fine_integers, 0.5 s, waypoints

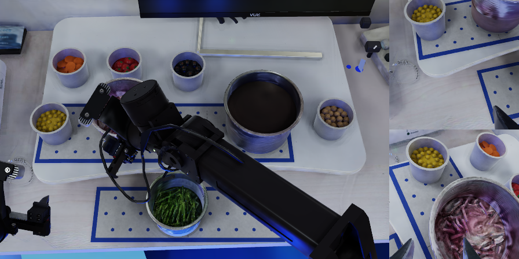R 420 130 143, 49 59 -64, 85 -48 22, 40. L 289 285 134, 74 -16 -65, -20 -98 1, 87. Camera -2 -2 857, 50 -2 -86, -2 -100 1
41998,12996,14286,-22041,-14440,-11907,4022,28877,28478,13351,27633,-2758,12661,8730

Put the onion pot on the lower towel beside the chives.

42695,14498,13986,-21791,-14993,-12164,4046,28862,28480,13340,27628,-2745,12664,8780
